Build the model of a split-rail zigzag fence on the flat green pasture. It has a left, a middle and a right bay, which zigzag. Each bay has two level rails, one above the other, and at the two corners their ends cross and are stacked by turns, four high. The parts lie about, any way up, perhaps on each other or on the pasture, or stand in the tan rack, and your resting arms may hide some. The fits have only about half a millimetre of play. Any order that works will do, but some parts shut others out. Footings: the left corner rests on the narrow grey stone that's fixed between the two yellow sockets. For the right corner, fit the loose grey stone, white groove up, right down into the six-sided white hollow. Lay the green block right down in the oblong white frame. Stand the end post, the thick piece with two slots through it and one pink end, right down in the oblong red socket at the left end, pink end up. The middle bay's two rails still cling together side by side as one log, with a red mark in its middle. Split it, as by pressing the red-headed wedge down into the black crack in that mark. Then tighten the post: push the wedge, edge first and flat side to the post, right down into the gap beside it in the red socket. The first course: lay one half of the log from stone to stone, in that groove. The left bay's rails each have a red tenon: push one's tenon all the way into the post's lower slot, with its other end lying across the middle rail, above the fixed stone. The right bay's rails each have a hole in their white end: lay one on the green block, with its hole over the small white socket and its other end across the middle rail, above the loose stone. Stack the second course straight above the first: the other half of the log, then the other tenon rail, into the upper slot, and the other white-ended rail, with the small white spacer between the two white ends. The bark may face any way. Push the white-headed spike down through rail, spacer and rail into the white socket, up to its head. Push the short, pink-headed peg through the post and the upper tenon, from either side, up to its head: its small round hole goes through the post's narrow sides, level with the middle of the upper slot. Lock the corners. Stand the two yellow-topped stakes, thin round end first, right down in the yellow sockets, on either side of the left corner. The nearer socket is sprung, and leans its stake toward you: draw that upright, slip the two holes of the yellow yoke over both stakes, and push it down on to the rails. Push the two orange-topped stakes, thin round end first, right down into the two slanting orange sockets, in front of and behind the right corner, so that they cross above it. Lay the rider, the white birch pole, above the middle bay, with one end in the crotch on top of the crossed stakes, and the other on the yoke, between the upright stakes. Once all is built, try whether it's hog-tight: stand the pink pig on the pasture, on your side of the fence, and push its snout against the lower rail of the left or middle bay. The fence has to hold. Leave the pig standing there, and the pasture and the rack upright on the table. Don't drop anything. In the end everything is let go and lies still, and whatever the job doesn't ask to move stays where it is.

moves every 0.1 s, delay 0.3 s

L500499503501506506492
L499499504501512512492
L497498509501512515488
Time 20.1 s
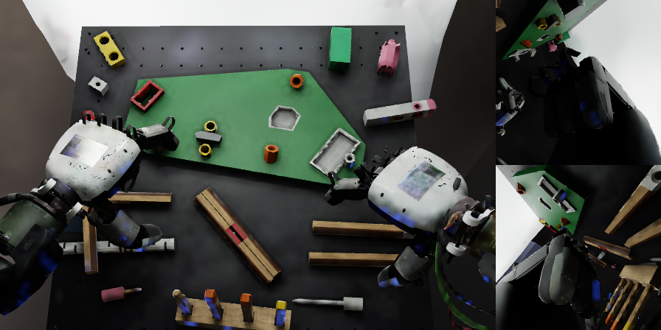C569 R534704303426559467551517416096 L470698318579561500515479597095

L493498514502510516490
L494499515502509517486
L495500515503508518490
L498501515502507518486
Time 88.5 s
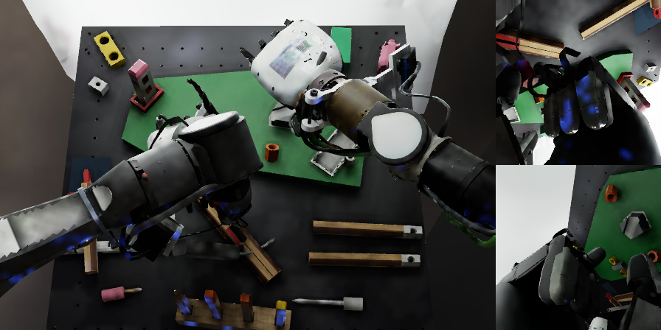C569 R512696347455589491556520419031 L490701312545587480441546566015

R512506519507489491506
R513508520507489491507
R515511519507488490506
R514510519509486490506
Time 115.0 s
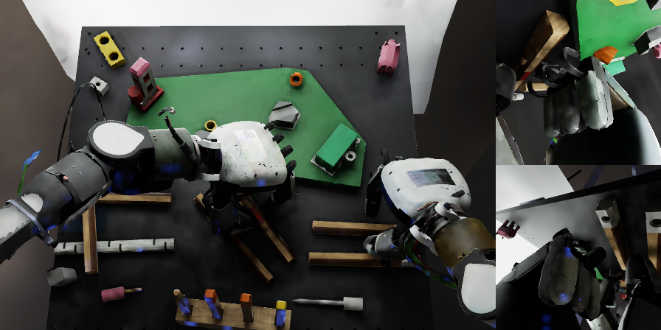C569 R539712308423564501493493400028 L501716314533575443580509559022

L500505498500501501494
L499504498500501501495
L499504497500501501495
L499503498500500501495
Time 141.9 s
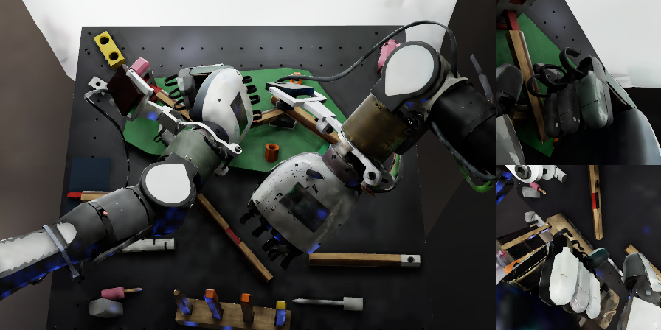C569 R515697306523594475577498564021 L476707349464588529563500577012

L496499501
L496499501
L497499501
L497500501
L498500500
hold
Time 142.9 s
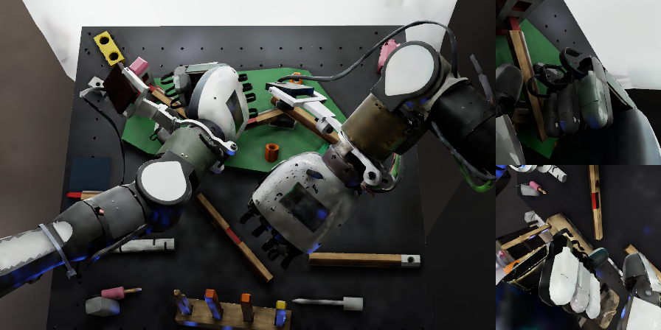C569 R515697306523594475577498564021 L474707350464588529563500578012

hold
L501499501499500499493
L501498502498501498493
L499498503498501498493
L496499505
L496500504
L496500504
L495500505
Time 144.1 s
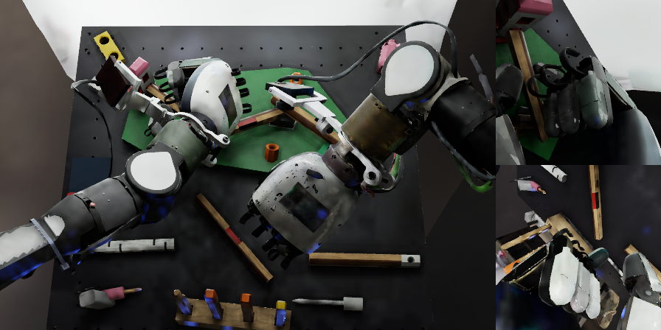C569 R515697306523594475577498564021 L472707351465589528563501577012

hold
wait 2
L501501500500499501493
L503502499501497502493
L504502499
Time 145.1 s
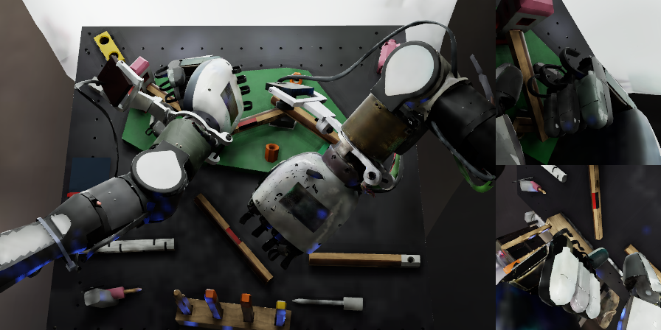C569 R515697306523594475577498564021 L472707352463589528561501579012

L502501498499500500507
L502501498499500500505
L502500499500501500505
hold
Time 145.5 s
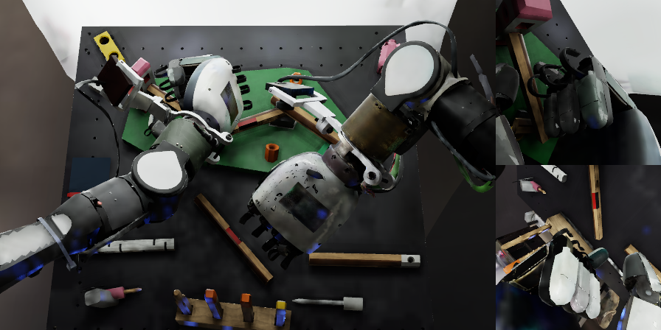C569 R515697306523594475577498564021 L472707352463588528561501579018

L501495500
L501491500
L502482500
L501474501
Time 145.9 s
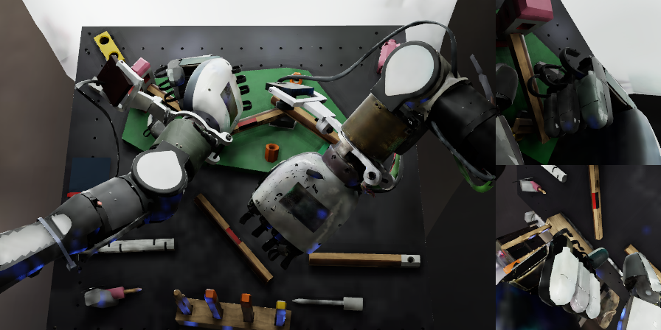C569 R515697306523594475577498564021 L472707352462588528561501579019

L498473502502493493505
L495476502503487488505
L492478502503485488506
L491479502503485488505
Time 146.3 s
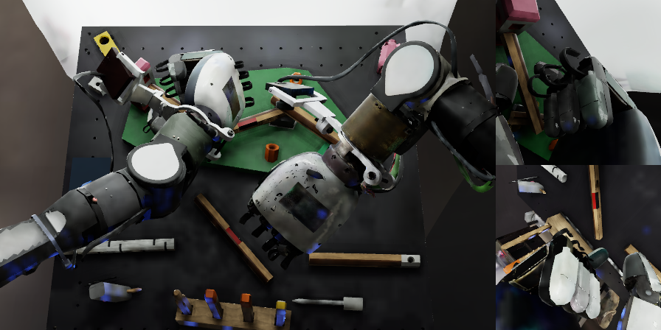C569 R515697306523594475577498564021 L473702352463589527561501579019

L490481503503485488506
L488483503503485488506
R486505500 L487486503502486489506
R471510500 L487488504502487490506
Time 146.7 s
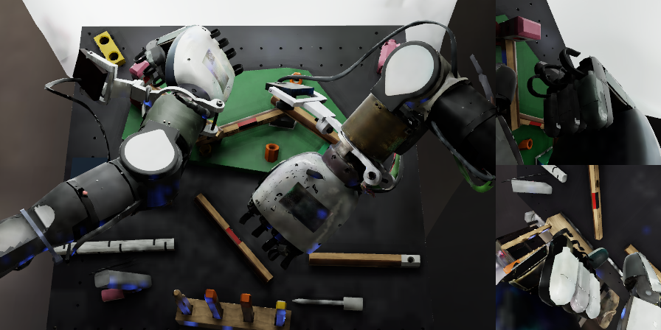C569 R515697306523594475577498564021 L471695352474594523545491589021

R469510499 L490492503502490492505
R469514497 L490494503502491493506
R469520498 L488495503502490492505
R471522499 L487494504502490492505
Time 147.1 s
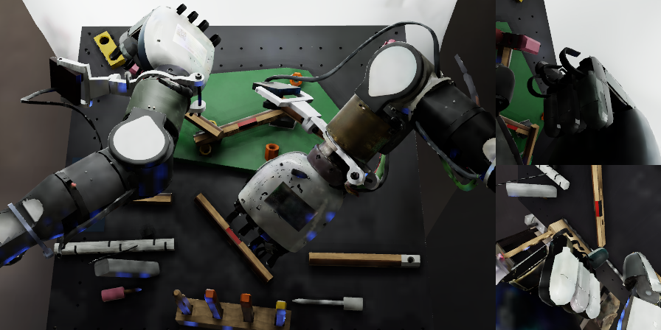C569 R511698307523594476577497563021 L467690353485597521525483595024

R473522497 L484496505502487491506
R476521497 L482497506502485489505
R482518498 L480500507502484488506
R486515498 L479502507503484488506
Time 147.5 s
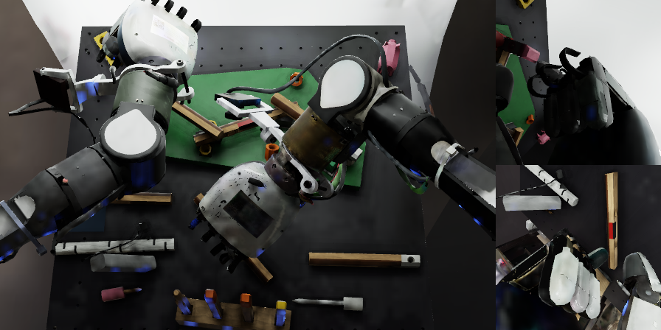C569 R499705306523594475577498563021 L464689353496598521508480598026

R492508499 L478505506502484488507
R497504499 L478508506502484489506
L478511506502484489506
L479513506501484489506
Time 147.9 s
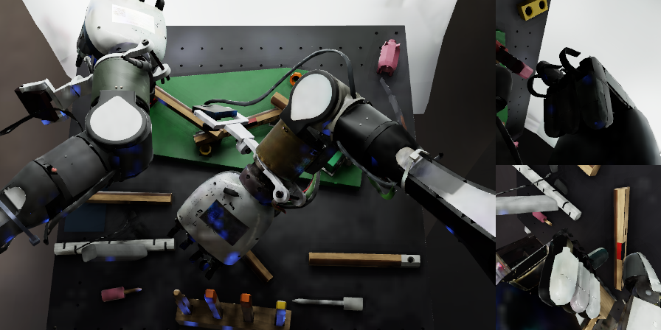C569 R493711306523594475577498564021 L459689356510597524483478596028

L481515505501484488505
L483517506502485488505
L484519506501485489500
L485520505501485489500
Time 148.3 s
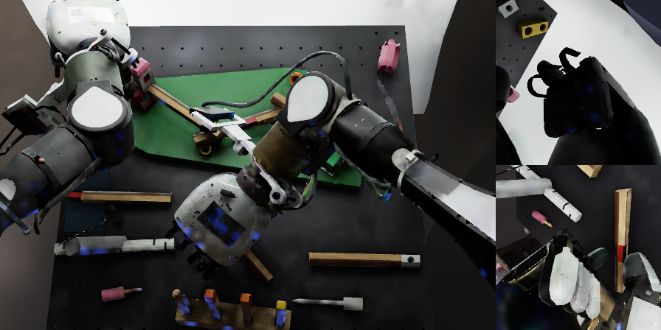C569 R493712306523594475577498564021 L452693358520594529462481590031

L487520506501485489500
L489521505501486489500
L493514503501491494500
L495512502500492495500
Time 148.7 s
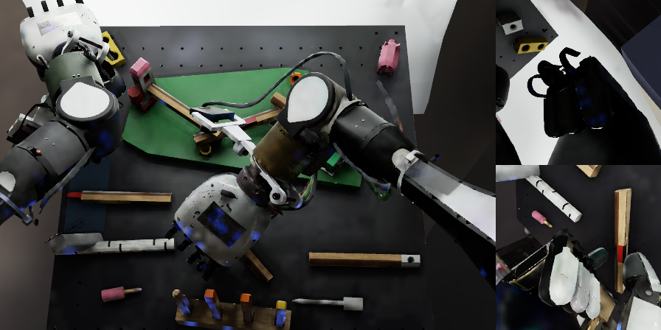C569 R493712306523594475577498564021 L446700361531587537438489578032

L498512503501491493500
L497513503501492493500
L497510501500495496500
L498508501500495497500
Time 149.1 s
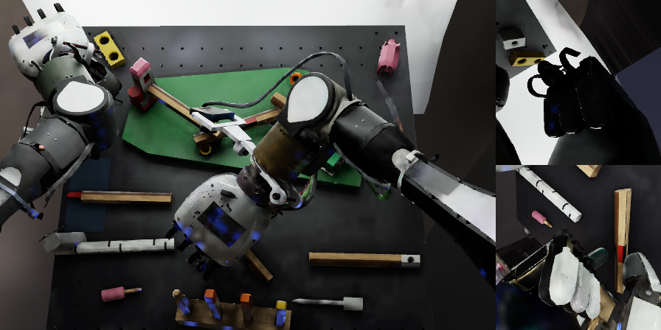C569 R492712306523594475577498564021 L443705362535584542428495569032

L499507502500494496500
L500509502500494495500
L500509502501494495500
L499509501501495495500
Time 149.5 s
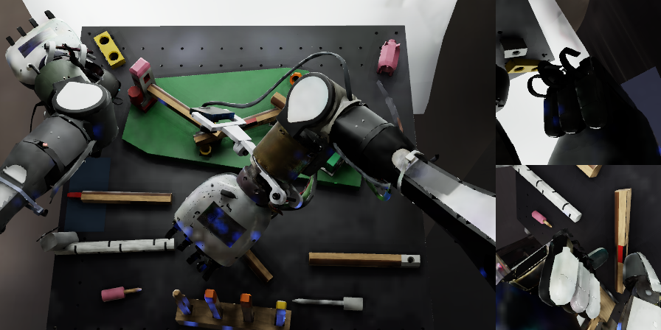C569 R492712306523594475577498564021 L442709364537580547420501561032

L500506500500497497500
L500503500
hold
hold
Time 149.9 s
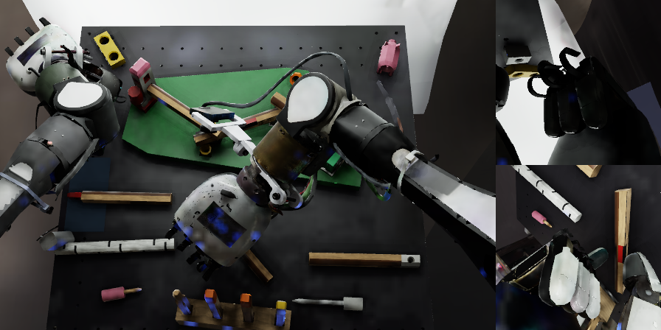C569 R492712306523594475577498564021 L442712364539577551416507554032

hold
R500504500
R500508500
R501512500
R501514500
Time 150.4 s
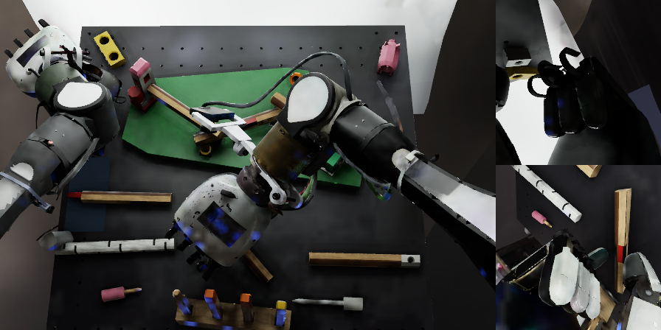C569 R492712306523594475577498564021 L442712364539577551416507554032

R500511499
R500509499
R499506499499500500495
R499505499500500500495
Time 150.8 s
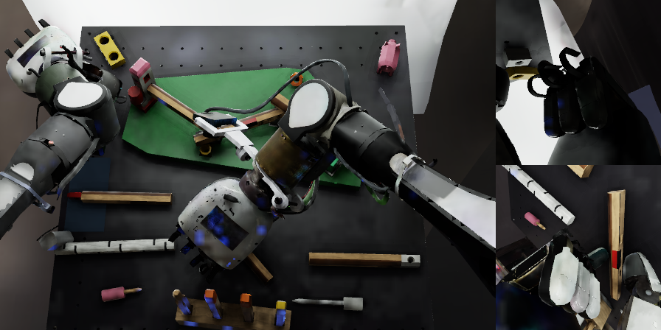C569 R493716306523594475577498564021 L442712364539577551416507554032

R499505498500500499493
R499505498500500499493
R499506499501500499493
R498505498500499500494
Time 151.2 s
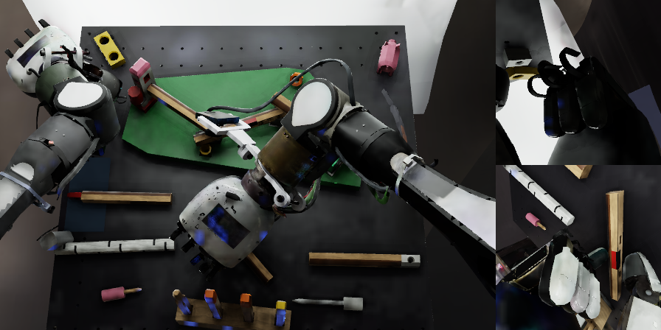C569 R493716306522594474578500563022 L442712364539577551416507554032

R497504498500499500495
R497504497500500500495
R496504497500499500495
R496503497500499500495
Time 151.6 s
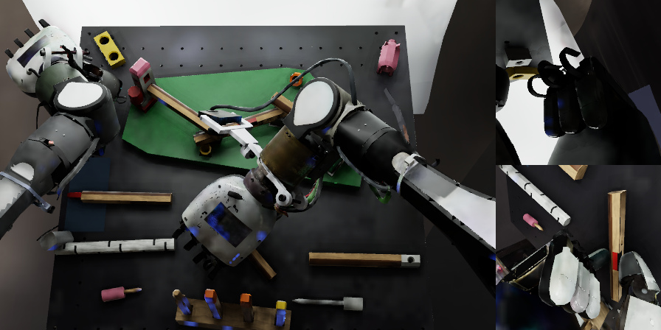C569 R494717307522594474578499563013 L442712364539577551416507554032

R496503497500499500495
R496503497500499500495
R496489497500499500507
R496475497
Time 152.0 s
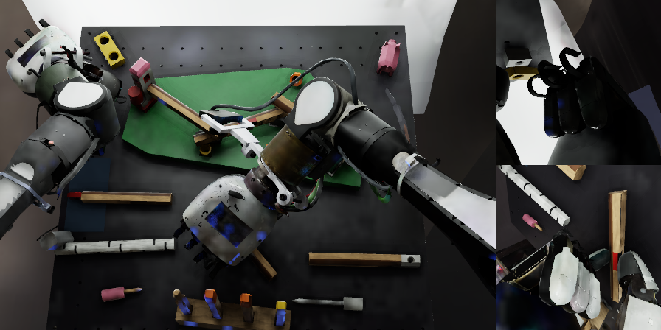C569 R494717307522594474578499563012 L442712364539577551416507554032

R497477497
R500485502
R506493505
R508496504
R506496504
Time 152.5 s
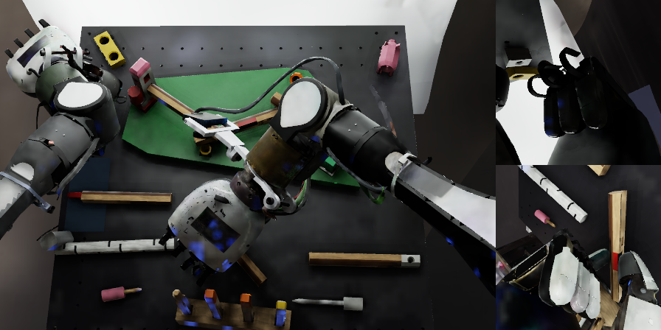C569 R490712304522594475576499565011 L442712364539577551416507554032

R506496504
R504497504
R502498502
R501498501
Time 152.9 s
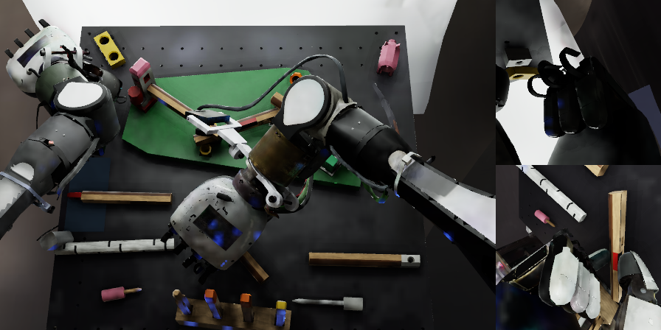C569 R491712305523594475577499564011 L442712364539577551416507554032

hold
hold
hold
hold
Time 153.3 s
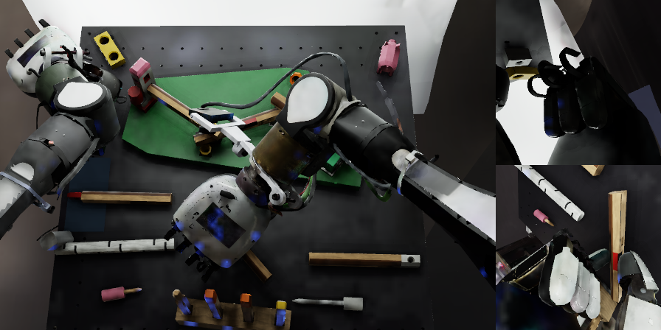C569 R492712305523594475577499564011 L442712364539577551416507554032

R500496503501508503490
R501492506502515506493
R504491509503519507493
R507492510502520506493
R507493511502520505493
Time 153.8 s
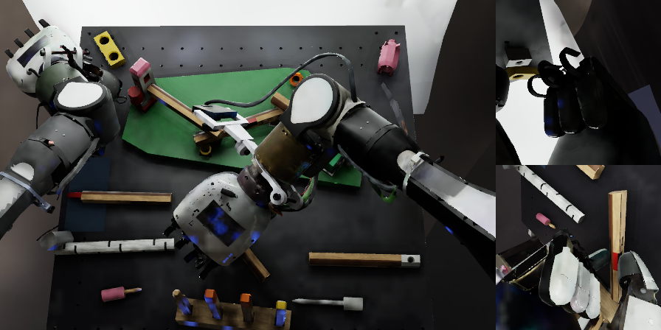C569 R492710306519595474581500559011 L442712364539577551416507554032

R506493512502520505493
R505493513501521504493
R505493514500521504493
R505493515500520503493
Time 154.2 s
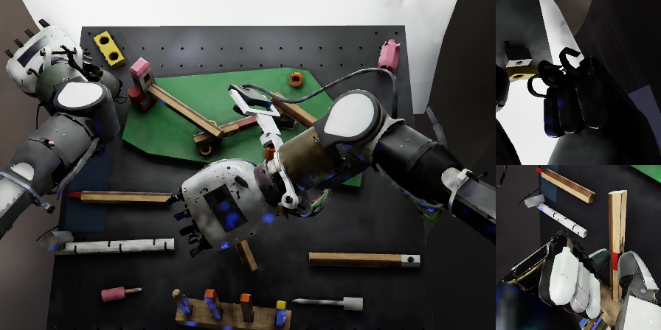C569 R492707310505596474592506539011 L442712364539577551416507554032

R505494516500520503493
R504494517500521503493
R503495517500521502493
R503495517500520502493
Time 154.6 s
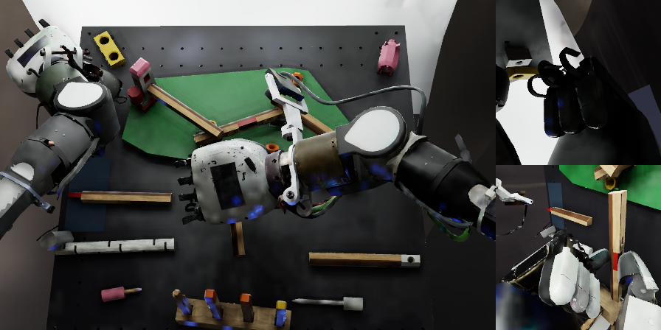C569 R493703317490596475599512508011 L442712364539577551416507554032

R503495517499520502493
R503496517498520502493
R502496519499521501493
R501496518498521501493
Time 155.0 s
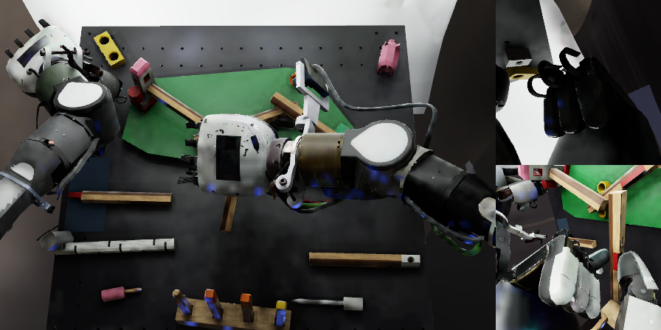C569 R495701324480596479597516480011 L442712364539577551416507554032

R500496517498520501493
R499497515498517501493
R496497512498515501493
R496498512497515500493
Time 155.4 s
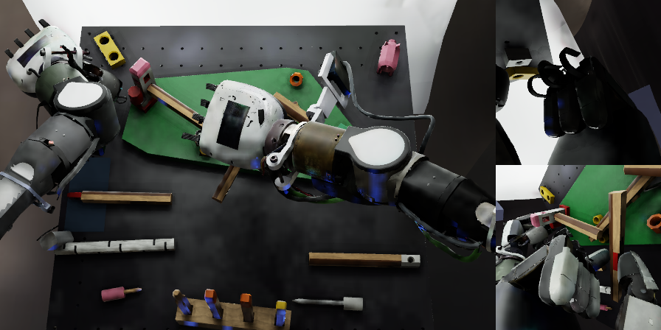C569 R498700332473595483586516452011 L442712364539577551416507554032

R497499512498516500493
R497500512497517500493
R499500513498516498493
R497500512496516499493
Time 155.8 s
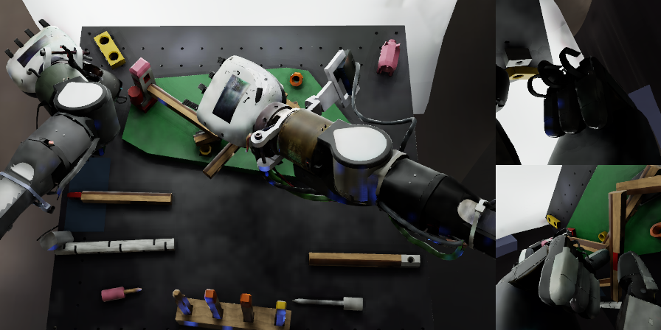C569 R498699337468594486573515433011 L442712364539577551416507554032

R497501510496514499493
R496501506498509499493
R497501505498510498493
R498502505497512498493
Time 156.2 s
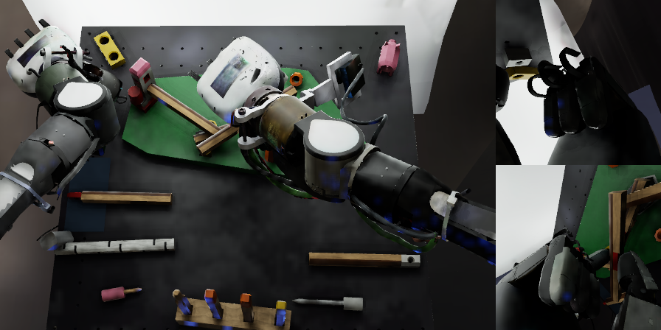C569 R498699342465593489556511418011 L442712364539577551416507554032

R497502505497510499493
R496503504497510498493
R497504505496513497493
R496502503497509498493
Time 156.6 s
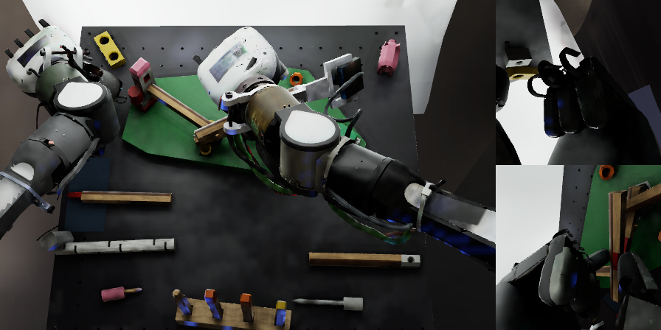C569 R499699344466594491543507410011 L442712364539577551416507554032

R495500501499503499493
R497500499
hold
hold
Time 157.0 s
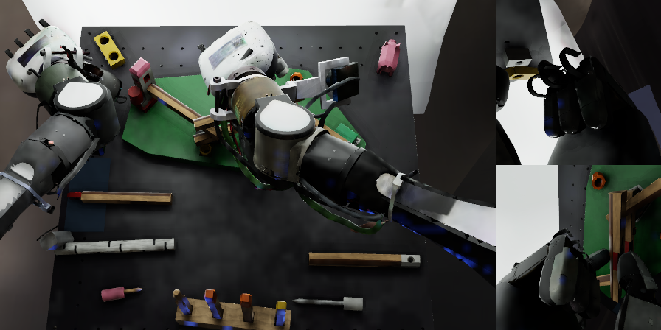C569 R499700346467594492530502405011 L442712364539577551416507554032

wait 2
R498504499
R498506499
R499505499
R500507500
R500507500
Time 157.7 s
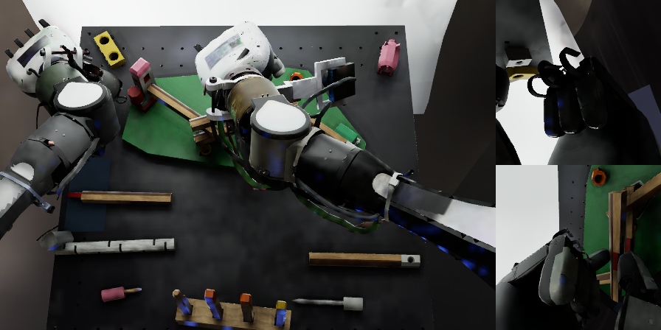C569 R498700346466594491530502405011 L442712364539577551416507554032

R501506500
R500503500
hold
hold
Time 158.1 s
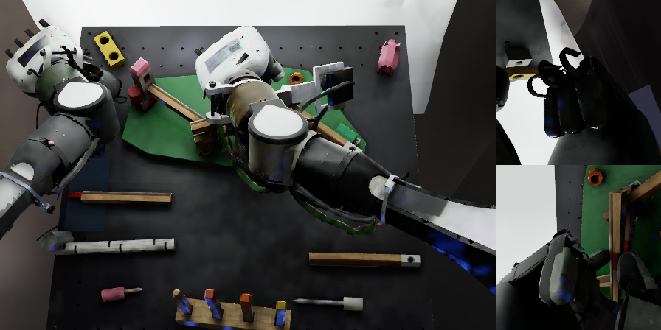C569 R497702345467594491530502405011 L442712364539577551416507554032

hold
R500501500500500500507 L501504501
L502508502
L502511501
L502513501
L502512501
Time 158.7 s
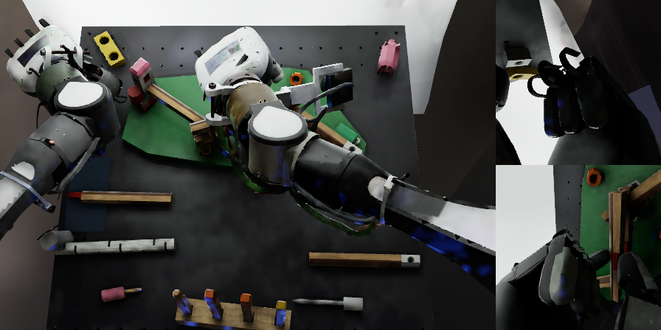C569 R497703345467594491530502405011 L442713365539577551416507553032

L502511501
R500500500500500500517 L502507500500501500495
R500500500500500500517 L501506499499501500495
R500500500500500500509 L501506498499501500493
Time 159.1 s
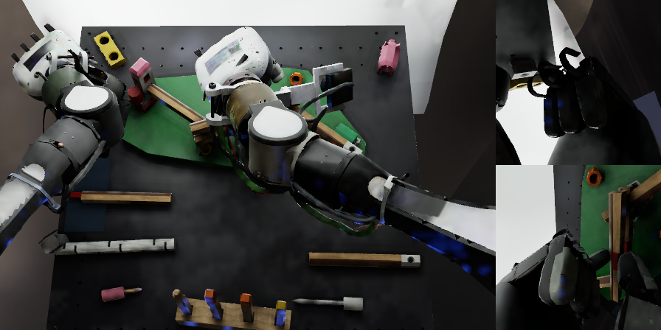C569 R497703346467594492530502405011 L442716365539577551416507553032

R500500500500500500507 L501506498499501500493
R500500500500500500506 L502506497499501500493
R500500500500500500505 L502505497499500500493
R500500500500500500505 L502505497499500500493
